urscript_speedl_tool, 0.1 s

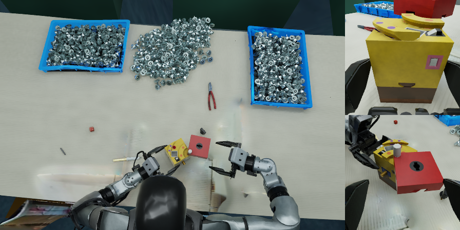R 157 1007 184, -89 35 30, 32 0 95, 81. L 5 1095 194, 85 8 52, 52 0 -85, 81. Camera 1158, 1 95 31, 100 -1 0

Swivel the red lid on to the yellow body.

speedl(in_tool([0.000, 0.000, 0.000, 0.00, 0.00, 0.00]), a=5) # right
rq_move(0) # right
speedl(in_tool([0.004, 0.006, -0.001, 0.00, 0.00, 0.00]), a=5) # left
rq_move(1) # left
